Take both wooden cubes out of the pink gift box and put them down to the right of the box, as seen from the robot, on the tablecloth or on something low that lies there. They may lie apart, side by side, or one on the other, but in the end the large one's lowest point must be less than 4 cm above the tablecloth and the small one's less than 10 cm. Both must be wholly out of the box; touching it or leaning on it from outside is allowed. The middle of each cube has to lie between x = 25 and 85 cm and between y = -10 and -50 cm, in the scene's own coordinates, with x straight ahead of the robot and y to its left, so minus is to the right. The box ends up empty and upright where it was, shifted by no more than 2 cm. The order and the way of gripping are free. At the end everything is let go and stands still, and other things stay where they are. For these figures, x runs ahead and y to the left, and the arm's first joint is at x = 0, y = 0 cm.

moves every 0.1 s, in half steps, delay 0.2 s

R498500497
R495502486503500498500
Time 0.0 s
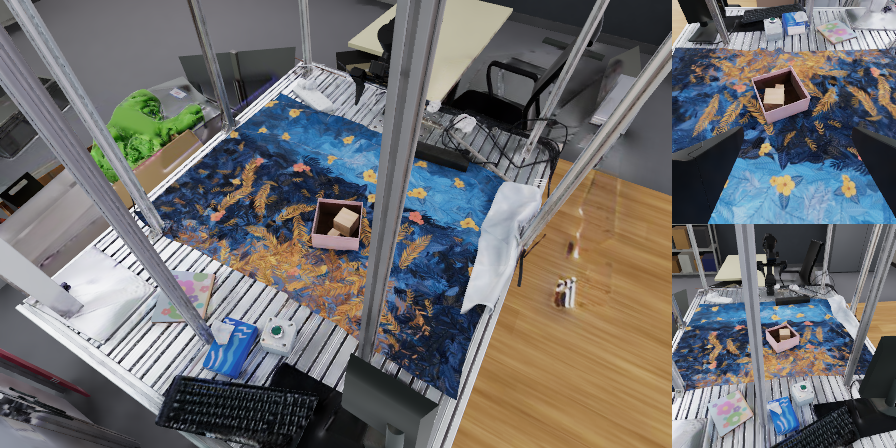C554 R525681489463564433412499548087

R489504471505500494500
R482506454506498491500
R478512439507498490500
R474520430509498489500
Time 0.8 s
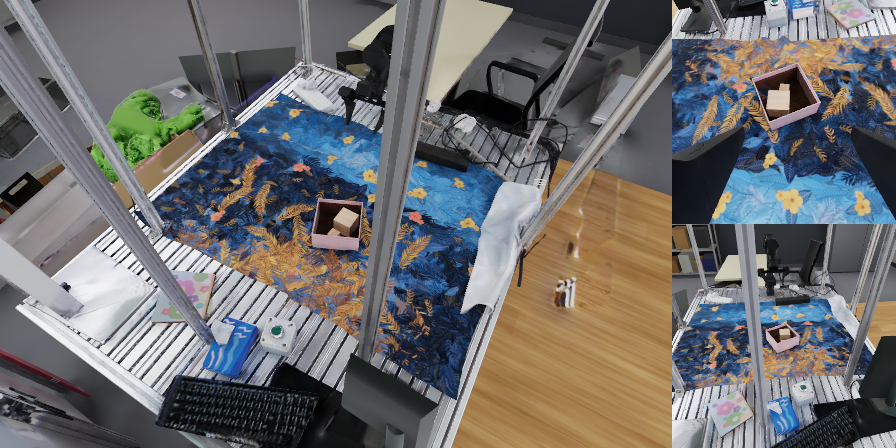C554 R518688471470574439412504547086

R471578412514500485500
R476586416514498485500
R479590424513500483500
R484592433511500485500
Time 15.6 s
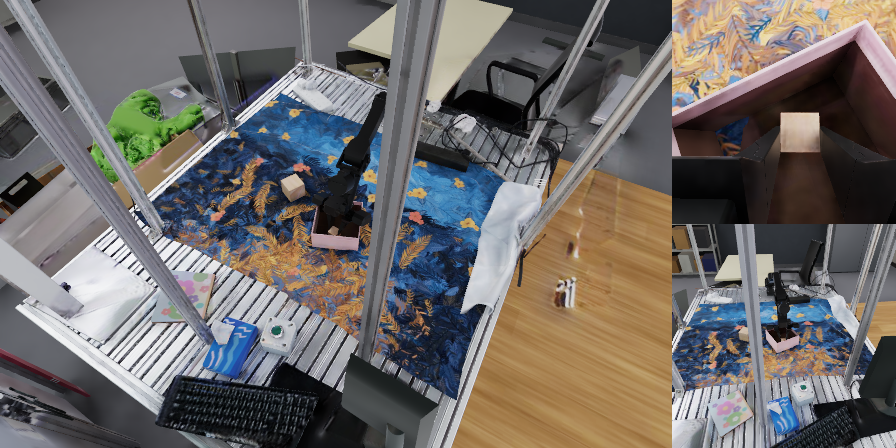C554 R501747425475585454416505553026

R489414553503500498490
R491442549
R493460537503502500490
R497482517
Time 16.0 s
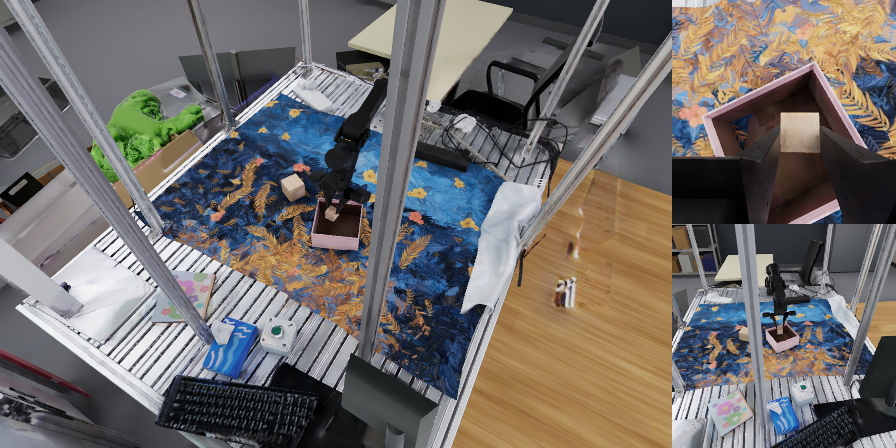C554 R498730433476585454416505554026

R499492506
hold
hold
R499496498
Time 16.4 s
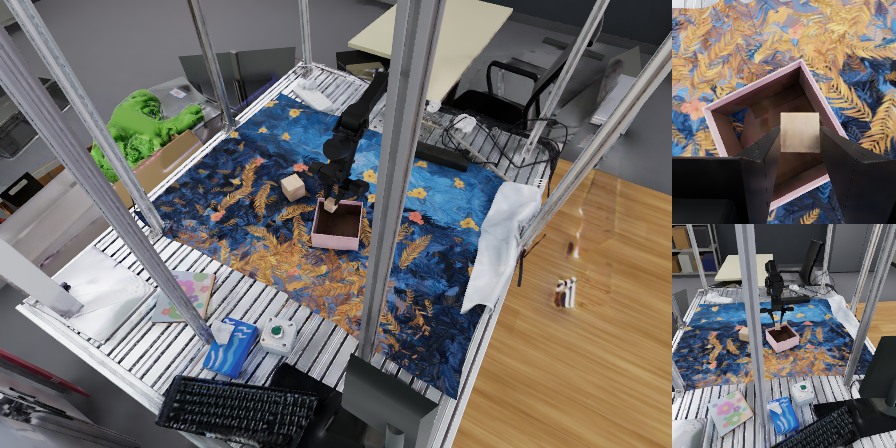C554 R498727436476586455416505554026

R499496498
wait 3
R496500505
R484504519500504500490
R468512538500510500490
R453518558499516498490
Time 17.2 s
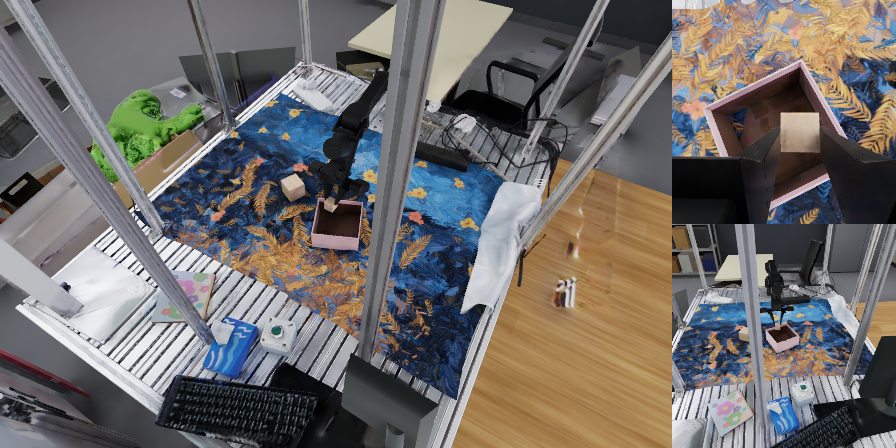C554 R498726437475585454416505554026

R449524576500520497490
R448528589502522499490
R451532600500524500490
R460534608500524500490
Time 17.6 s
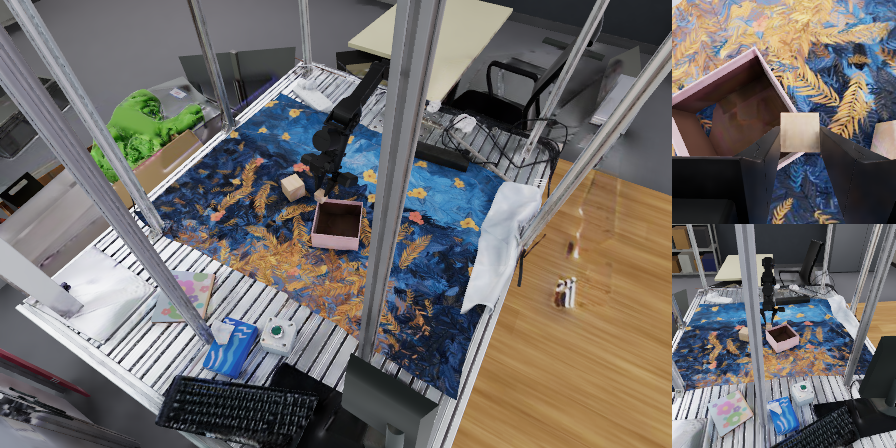C554 R489729449471586457422505563026

R468534609500522500490
R479532601500520500490
R486528587500518500490
R495522565500514500490
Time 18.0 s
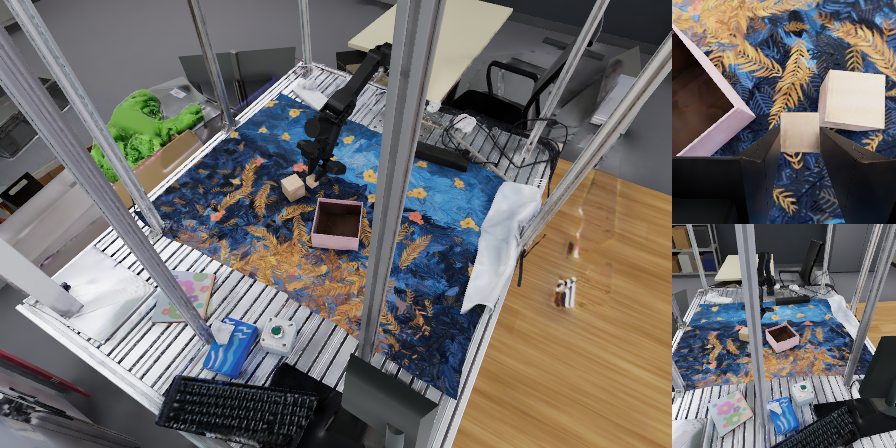C554 R481735470464586462433505574026

R499514540500508500490
R500506517
R501502504
hold
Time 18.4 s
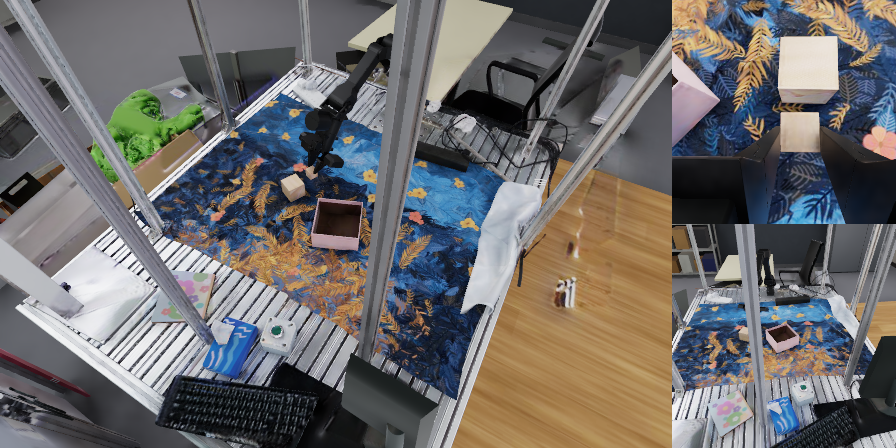C554 R480739482461585465440505580026

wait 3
R500510500
R500520500
R499526498
R500528500
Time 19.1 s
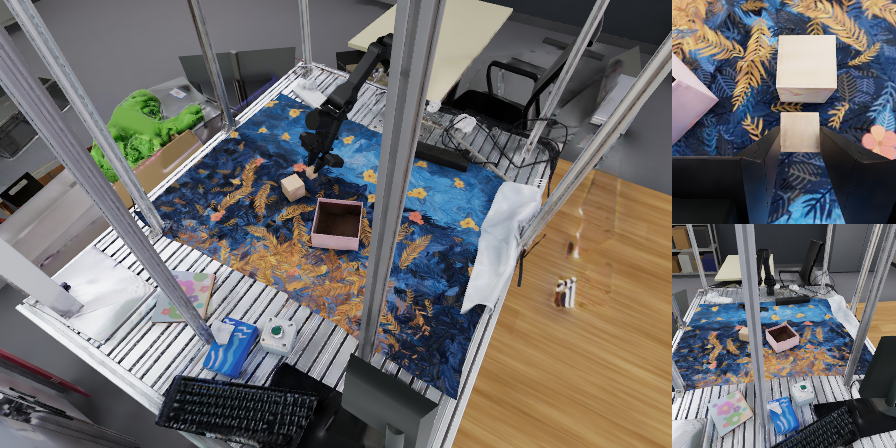C554 R480740482461585465440505580026

R498528501
R498528501
R500528500
R500528500
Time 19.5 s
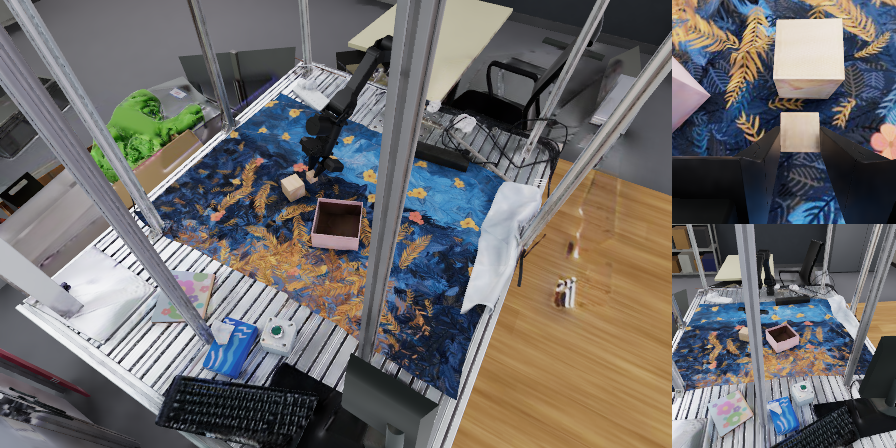C554 R480745482461585465440505580026

R500526500
R498526501
R497520500
R500516500
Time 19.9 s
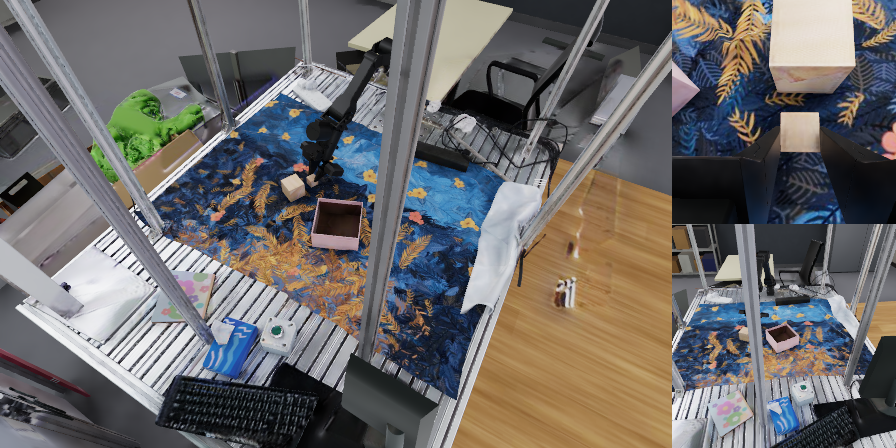C554 R480750482461585465440505580026

R500508500502500499521
R500504500502500499521
R498502501500500500520
hold
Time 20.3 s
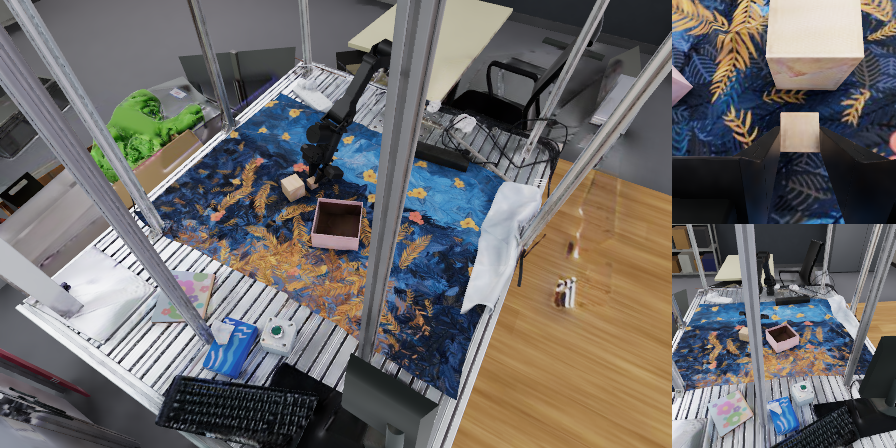C554 R480752482461585465440505580036

hold
hold
hold
hold
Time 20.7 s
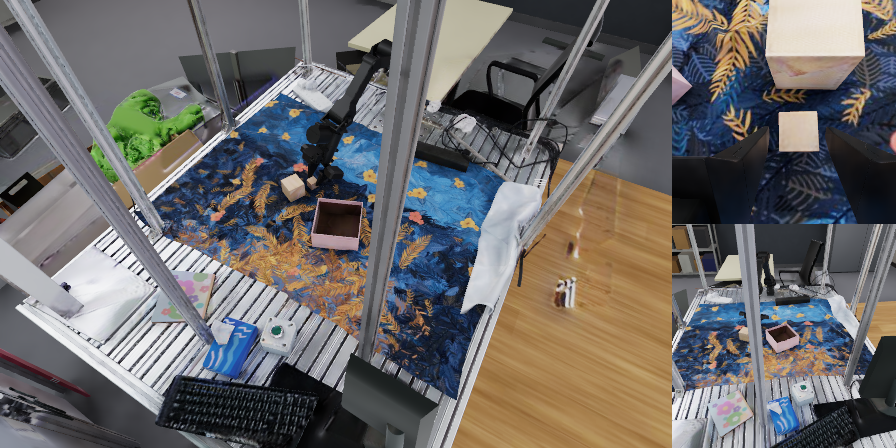C554 R480752482461585465440505580045

R501488502
R505476504
R509450509
R515432514
R521422519
R525422521
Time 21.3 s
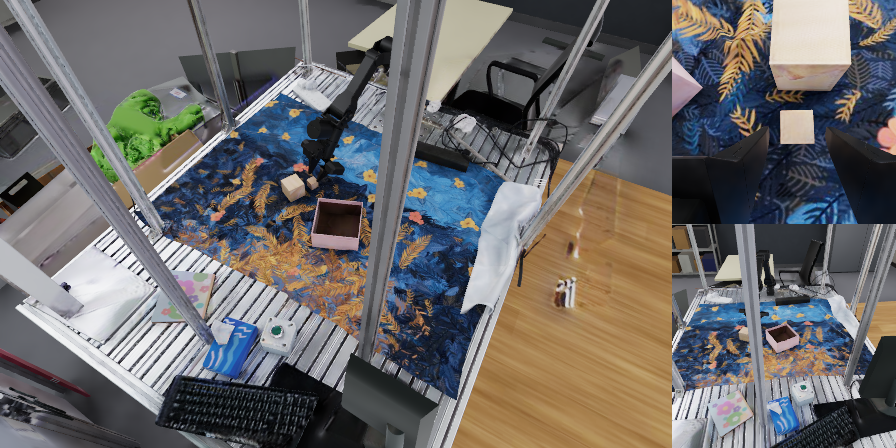C554 R481746483461586466440505580045

R520442518
R517460513
R507480507
R502492503
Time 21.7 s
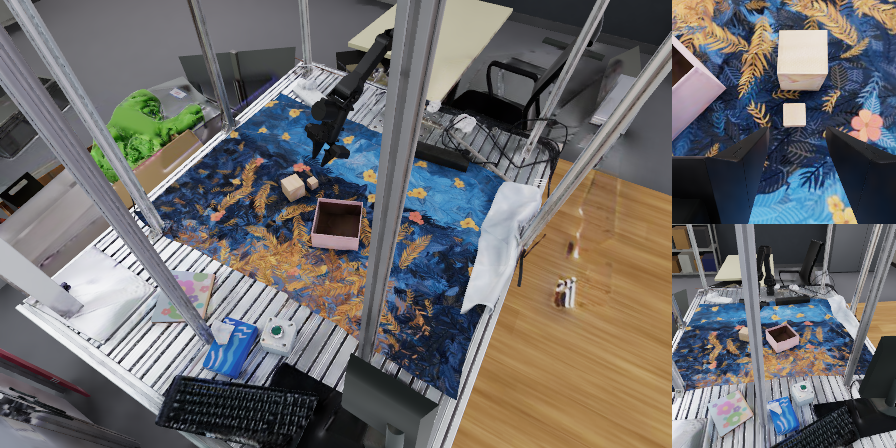C554 R485733487461585465439505579045

hold
hold
hold
hold
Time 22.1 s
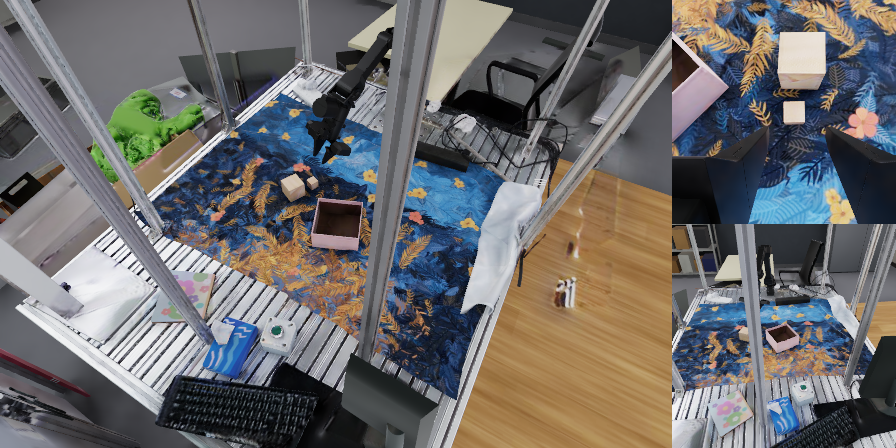C554 R486731487461585465439505579045

hold
hold
hold
hold
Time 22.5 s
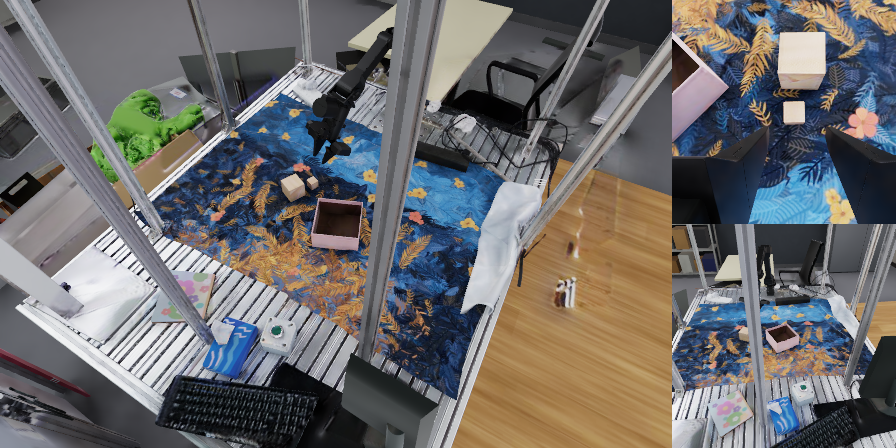C554 R486731487461585465439505579045

hold
hold
hold
hold
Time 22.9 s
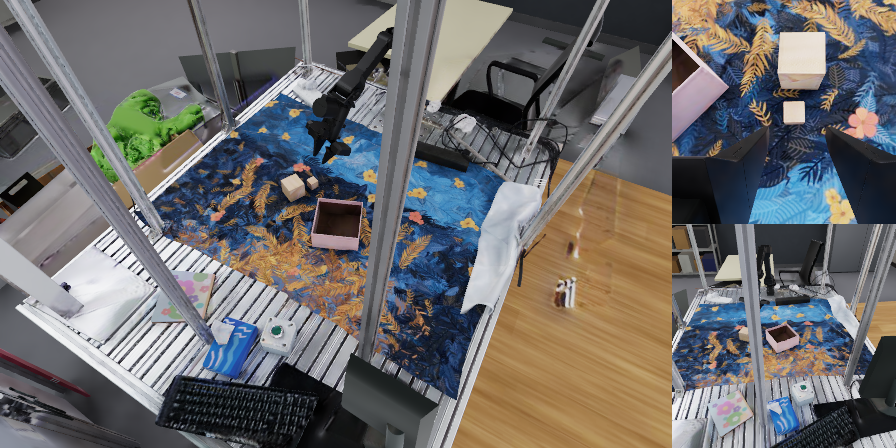C554 R486731487461585465439505579045

hold
hold
hold
hold
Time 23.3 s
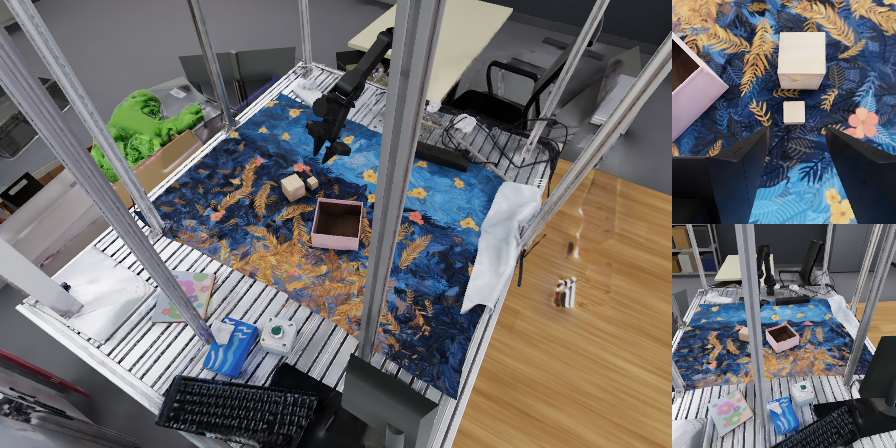C554 R486731487461585465439505579045

done
